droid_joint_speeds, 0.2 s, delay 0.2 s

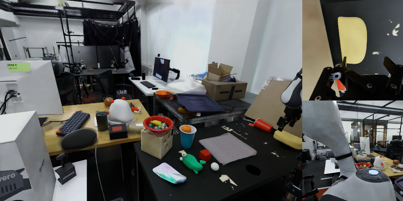R joints -56 45 -4 -117 -7 174 -31, 307 -533 131, 5 -20 -98, 38 91 -16, 88. Camera 239 595 597, 72 -60 -35, -64 -77 0

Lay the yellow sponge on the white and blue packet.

[-0.07, 0.01, 0.01, 0.00, 0.13, 0.02, -0.17, 0.00]
